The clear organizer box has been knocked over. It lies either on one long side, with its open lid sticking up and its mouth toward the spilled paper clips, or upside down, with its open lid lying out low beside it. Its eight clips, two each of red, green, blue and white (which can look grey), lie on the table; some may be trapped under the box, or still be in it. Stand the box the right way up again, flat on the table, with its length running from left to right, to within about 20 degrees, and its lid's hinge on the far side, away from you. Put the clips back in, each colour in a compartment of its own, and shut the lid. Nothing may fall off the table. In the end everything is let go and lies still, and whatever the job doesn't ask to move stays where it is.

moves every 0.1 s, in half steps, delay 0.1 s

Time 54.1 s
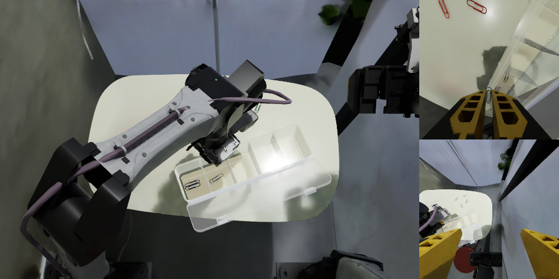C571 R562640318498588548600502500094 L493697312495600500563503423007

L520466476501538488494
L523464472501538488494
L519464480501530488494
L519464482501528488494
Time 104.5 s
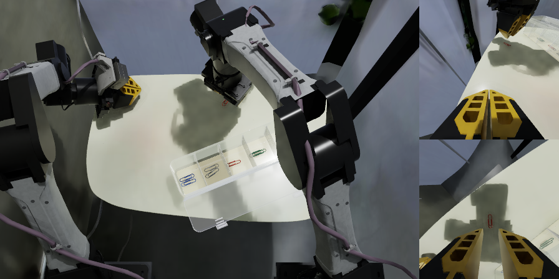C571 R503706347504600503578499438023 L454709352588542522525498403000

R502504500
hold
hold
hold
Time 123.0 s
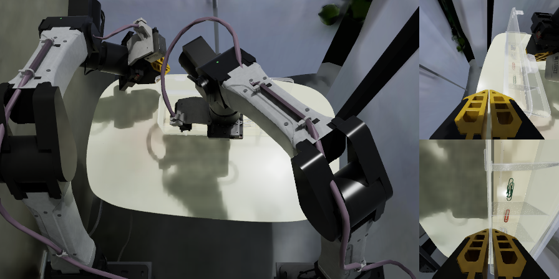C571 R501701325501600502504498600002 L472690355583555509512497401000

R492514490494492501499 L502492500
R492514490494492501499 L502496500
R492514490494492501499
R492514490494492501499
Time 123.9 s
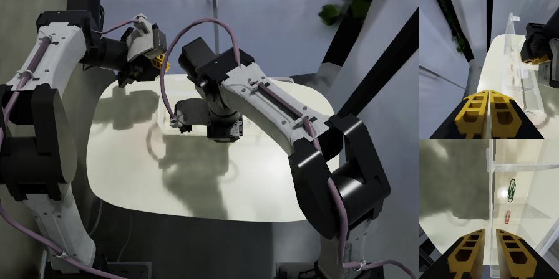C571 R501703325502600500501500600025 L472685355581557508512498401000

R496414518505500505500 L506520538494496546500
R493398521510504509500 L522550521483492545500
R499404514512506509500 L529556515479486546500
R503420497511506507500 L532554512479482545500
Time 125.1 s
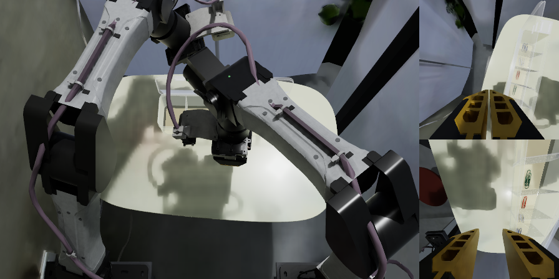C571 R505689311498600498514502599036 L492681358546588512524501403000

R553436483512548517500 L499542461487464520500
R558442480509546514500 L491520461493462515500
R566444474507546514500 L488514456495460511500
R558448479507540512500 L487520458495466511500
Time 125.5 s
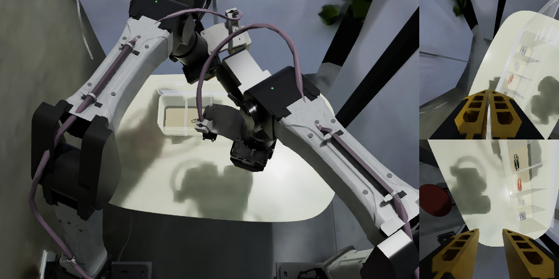C571 R515682308490599504537500593036 L495684350538591515539499408000

R559442477509542514500 L488526452493466511500
R566444472507544514500 L485534449494464509500
R557452476507540512500 L481536457494468509500
R533462483508528510500 L482540455496468507500
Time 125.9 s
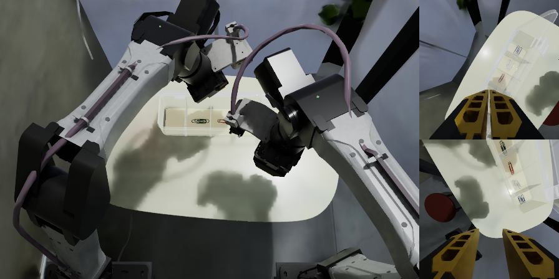C571 R523677305487599508551500586036 L496684342536592518548499412000

R515476487504516507500 L481548450496468507500
R511482488501514504500 L479562442496470507500
R510480490503512503500 L480568446496472507500
R510480490503512503500 L479570458496478507500
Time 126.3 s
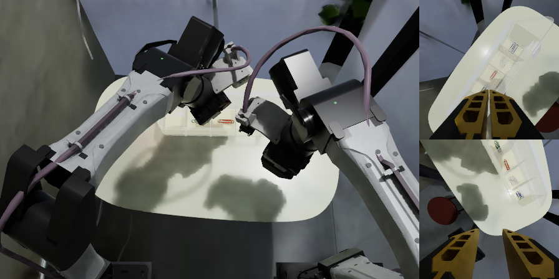C571 R525675304485598509555501584036 L496688334535591523557499418000

R510480490503512503500 L477572466496482509500
R508482494505510503500 L478564481496486509500
R505486497504506501500 L478556489496488509500
R502492499 L480542497498490508500
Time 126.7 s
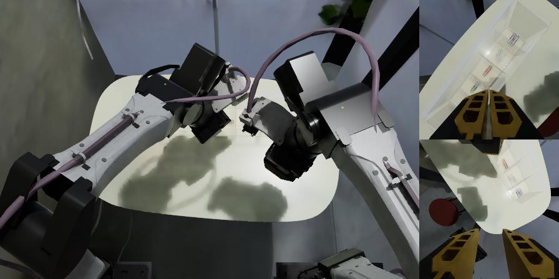C571 R526673303484598511558500582036 L496696329534591523560498420000

L480536497498490508500
R501496504 L481534496498492510500
R501496504 L480532497498492510500
R501496504 L480502497498492510500
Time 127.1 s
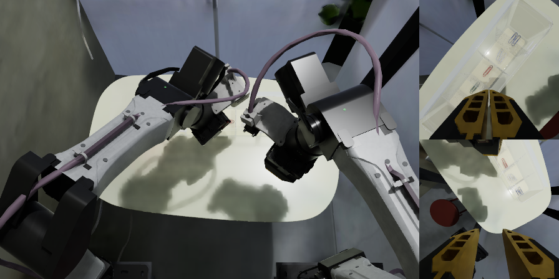C571 R526673302484598511559501581036 L496697329534591524561498421000

R501496504 L481472496498492510500
R501496504 L459456493499490506514
R501496504 L446442504509486498510
R501498504 L443450507511486496506
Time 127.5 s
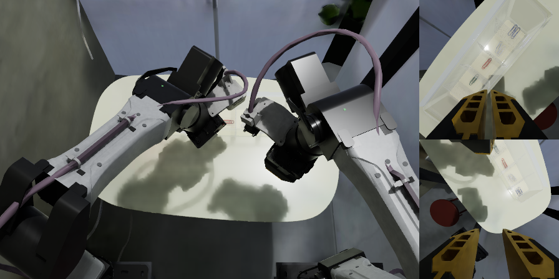C571 R526673302484598511559501581036 L493693326531593522563498422008

L426466499506484499507
L418486483500486502507
L424494482498488501500
L426486483500490500510
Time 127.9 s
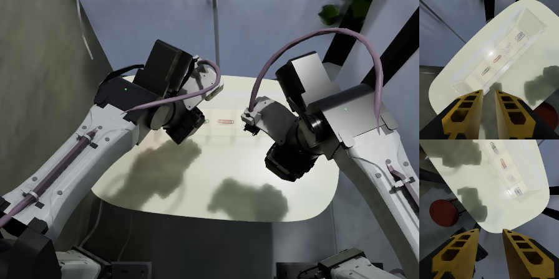C571 R526673303485598511559500581036 L482684327531590530569500428017

L430486482498490500510
L432490482498492500505
L455500490
L462506487496496501510
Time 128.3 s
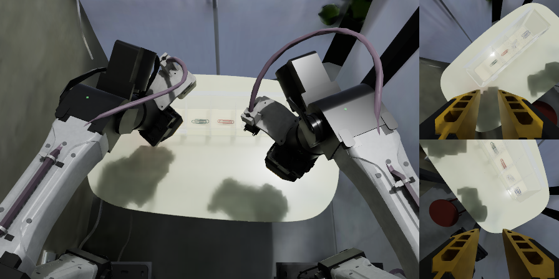C571 R526673303485598511559500581036 L472678325531588535573501432026

L464508486494496501510
L460506487496496501505
L465504490
L472510489496498501500
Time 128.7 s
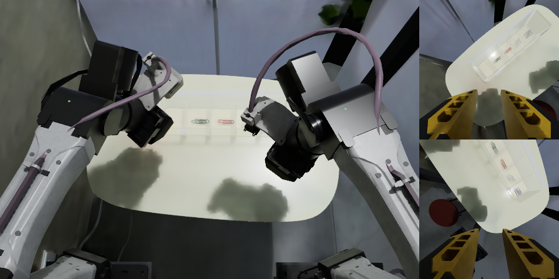C571 R526673303485598511559500581036 L468676324531588536575501434036

L474512490494498501500
L474512490494496501500
L476512490496496501500
L476510490
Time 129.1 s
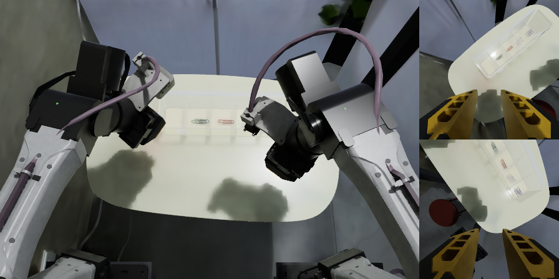C571 R526673303485598511559500581036 L465675323531588537576500435036

L479514491494498501500
L485516493494498501500
L489518493494498501500
L491518494493498503500
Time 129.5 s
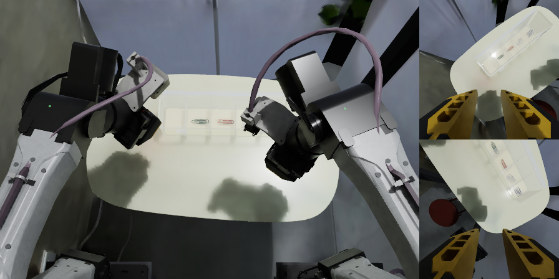C571 R526673303485598511559500581036 L463674323531587537576500435036

L489518493493498503500
L489518495493498503500
L491518496
L495514497
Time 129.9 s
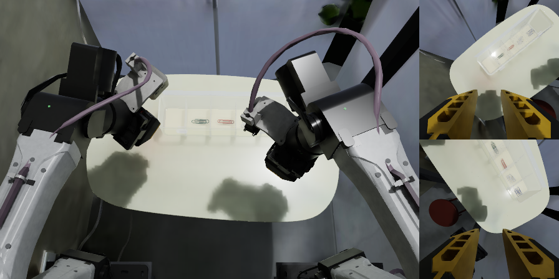C571 R526673303485598511559500581036 L462675323531588537577500436036

L496510499
L498506501
L500506502
L500506500
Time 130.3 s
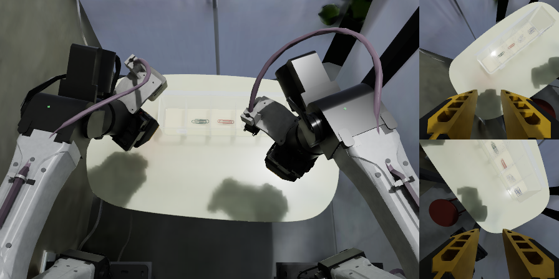C571 R526673303485598511559500581036 L462675322530588536577500436036

L500504500
hold
hold
hold
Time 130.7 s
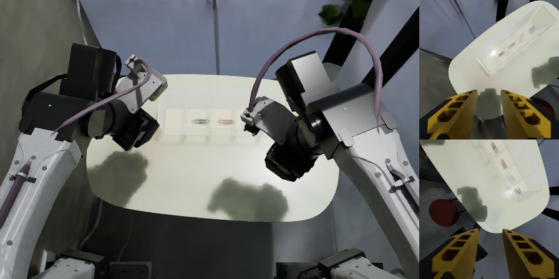C571 R526673303485598511559500581036 L462676322530589535577499436036

hold
hold
hold
hold
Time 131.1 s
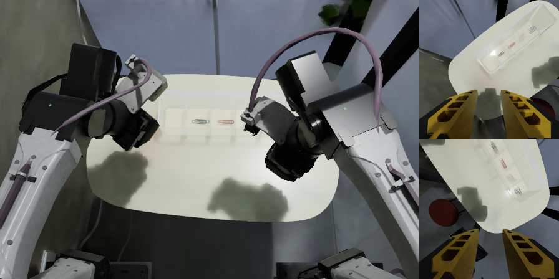C571 R526673303485598511559500581036 L462676322530589535577499436036

hold
hold
hold
hold
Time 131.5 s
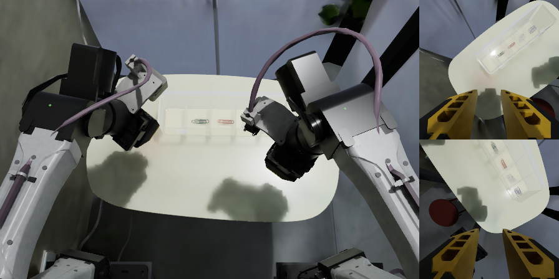C571 R526673303485598511559500581036 L462676322530589535577499436036

hold
hold
hold
hold
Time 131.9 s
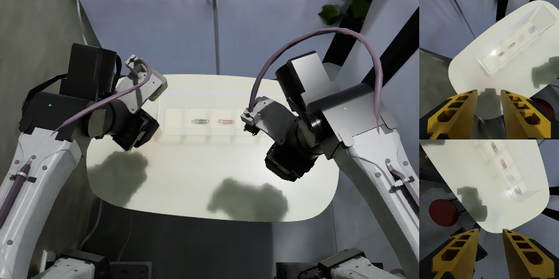C571 R526673303485598511559500581036 L462676322530589535577499436036

done
